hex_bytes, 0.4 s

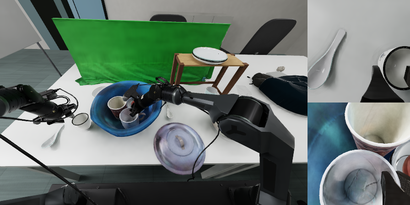R -101 433 355, -60 77 22, 40 4 92, 10. L -395 414 281, -11 94 33, 85 -9 52, 38. Camera 527, 2 73 68, 100 -3 0

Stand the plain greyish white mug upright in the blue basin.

80080080080F8077F6BEB7C77FB8DE8008008009FD
